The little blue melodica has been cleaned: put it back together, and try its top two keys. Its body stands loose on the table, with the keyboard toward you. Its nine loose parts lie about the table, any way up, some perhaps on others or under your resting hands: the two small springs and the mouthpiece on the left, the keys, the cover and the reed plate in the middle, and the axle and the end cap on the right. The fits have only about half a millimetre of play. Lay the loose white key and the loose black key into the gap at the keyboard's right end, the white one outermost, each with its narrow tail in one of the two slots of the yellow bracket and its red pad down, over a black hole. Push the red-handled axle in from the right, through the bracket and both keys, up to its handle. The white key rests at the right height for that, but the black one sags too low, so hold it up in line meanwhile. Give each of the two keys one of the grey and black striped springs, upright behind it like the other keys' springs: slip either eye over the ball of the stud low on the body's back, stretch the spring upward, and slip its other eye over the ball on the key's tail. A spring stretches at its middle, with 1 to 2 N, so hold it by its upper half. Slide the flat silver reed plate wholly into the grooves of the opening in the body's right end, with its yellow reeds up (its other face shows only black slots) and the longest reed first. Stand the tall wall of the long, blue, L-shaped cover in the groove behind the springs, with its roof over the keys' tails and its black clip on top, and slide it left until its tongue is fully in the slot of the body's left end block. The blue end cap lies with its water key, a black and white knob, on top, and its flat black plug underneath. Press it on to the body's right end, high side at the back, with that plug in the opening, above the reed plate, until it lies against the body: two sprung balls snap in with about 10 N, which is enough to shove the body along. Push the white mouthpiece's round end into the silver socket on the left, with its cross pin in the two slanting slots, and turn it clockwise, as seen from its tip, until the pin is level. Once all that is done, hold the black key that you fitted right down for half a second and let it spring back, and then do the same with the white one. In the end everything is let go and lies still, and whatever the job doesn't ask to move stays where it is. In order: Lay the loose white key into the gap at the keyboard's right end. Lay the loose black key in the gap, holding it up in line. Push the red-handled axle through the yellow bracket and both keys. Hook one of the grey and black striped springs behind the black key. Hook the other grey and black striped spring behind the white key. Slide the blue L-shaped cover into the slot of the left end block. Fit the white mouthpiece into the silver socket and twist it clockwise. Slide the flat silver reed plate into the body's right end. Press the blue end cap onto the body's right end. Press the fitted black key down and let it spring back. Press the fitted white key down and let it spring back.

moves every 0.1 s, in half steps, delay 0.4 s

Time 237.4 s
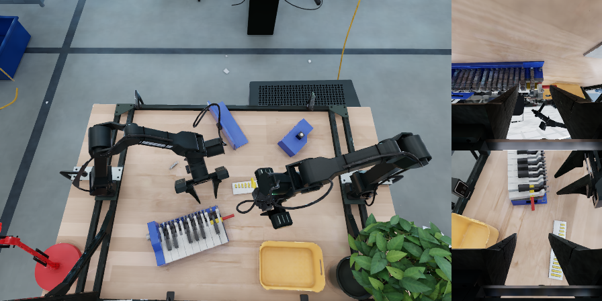C565 R524718304457589485473503596054 L479735312524564427595499530055

L485460515
L487470510
L495490504
hold
hold
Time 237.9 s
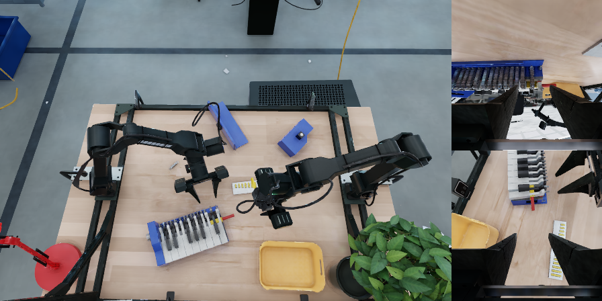C565 R524718304457589485473503596054 L478731314525564427595499531055

hold
hold
L497502499504502498500
L490506502512506493500
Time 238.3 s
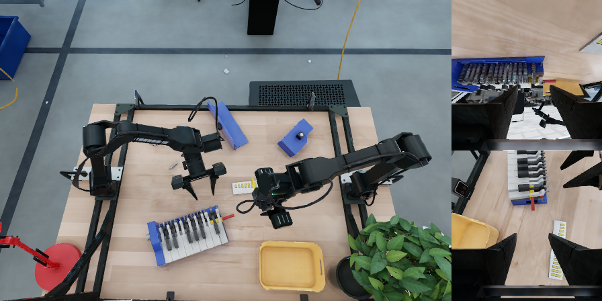C565 R524718304457589485473503596054 L477730314525564427595498531055

L479514507524512485500
L470520515536518478500
L461528521545524474500
L456530530555528470500
L450532537562532467500
L450530545568534466500
L447530553572534469500
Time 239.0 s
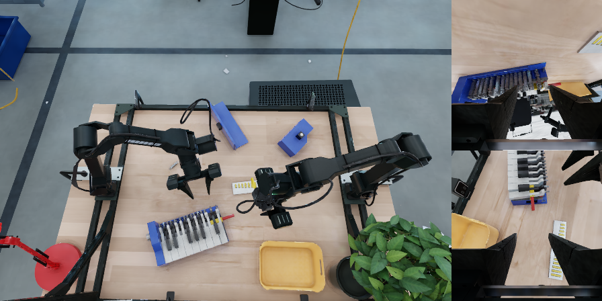C565 R524718304457589485473503596054 L471734317526576440597481517055

L445524560575534472500
L444520563576534478500
L444516563575532483500
L447514564572528486500
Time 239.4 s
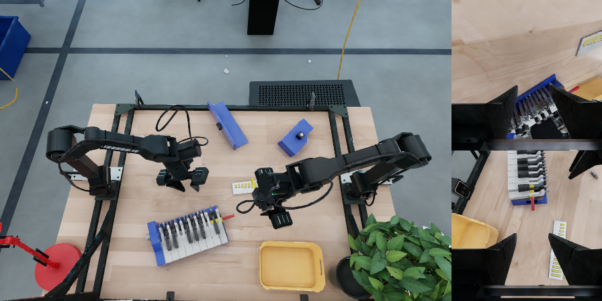C565 R524718304457589485473503596054 L460741325533590471589460480055

L450510561568524491500
L454506555560520494500
L458504549553516497500
L465500539543512499500
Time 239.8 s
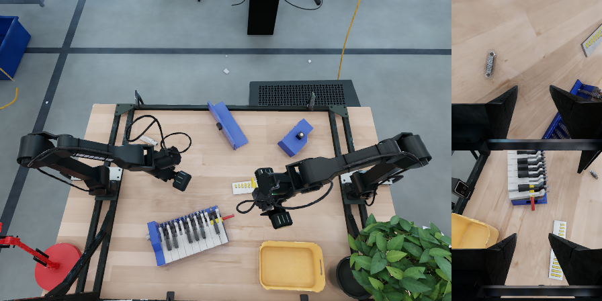C565 R524718304457589485473503596054 L449745338542590509575470441055

L473498529532506499500
L486498517520504500500
L494498507508502499500
hold
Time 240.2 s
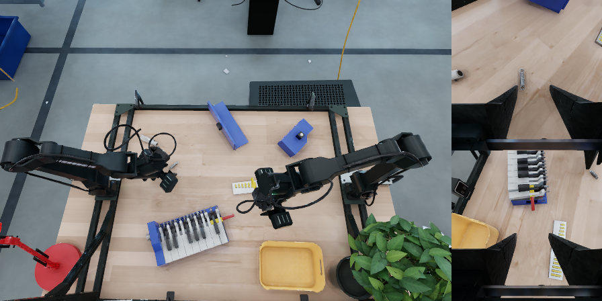C565 R524718304457589485473503596054 L440746348547581535566494425055

hold
hold
hold
L503504501500494500475
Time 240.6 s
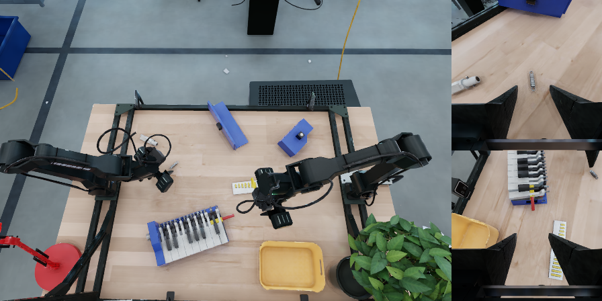C565 R524718304457589485473503596054 L438745350548578541565500424055

L505510502500488500475
L505512502500488500484
L505512502500492500500
L507512506
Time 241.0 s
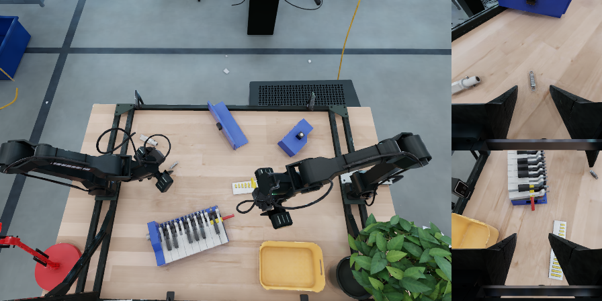C565 R524718304457589485473503596054 L438746351547578541565500424045

L508512508500496500500
L505510507
L503510503
L504508505
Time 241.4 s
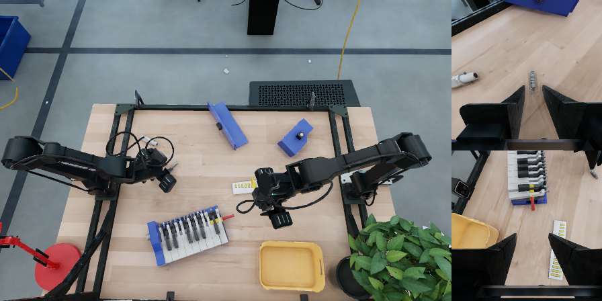C565 R524718304457589485473503596054 L440748351545578544570500429030

L504506505
L502508506
L504508505
L503504503
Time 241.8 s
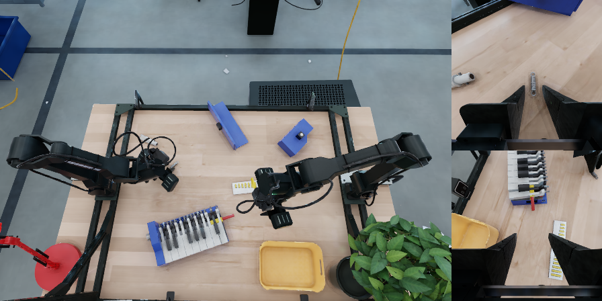C565 R524718304457589485473503596054 L441750352544578545571500430030

hold
L500500500500500500471
L498502501500500500471
L499502498500502500484
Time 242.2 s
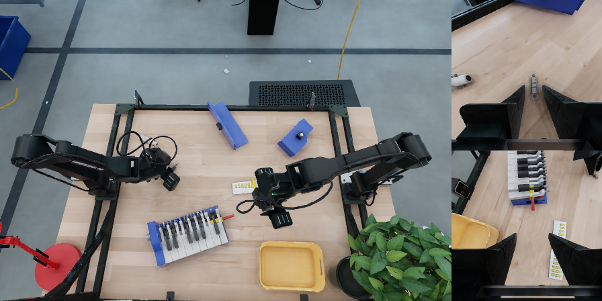C565 R524718304457589485473503596054 L441751353544577545571500430030

L499500498500500500493
L500500500500500500493
L501500502500500500493
hold
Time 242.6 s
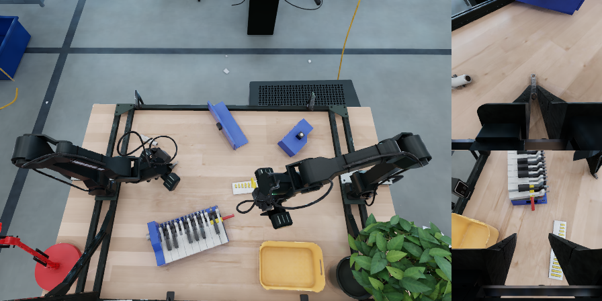C565 R524718304457589485473503596054 L441751353545577545571500430009

hold
hold
hold
hold
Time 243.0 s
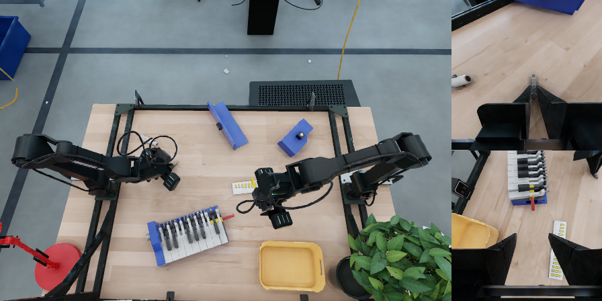C565 R524718304457589485473503596054 L442751353545577545571500430009

L500484500
L498468501
L507452497
L511452491
L523434482
L533420475
L523446483
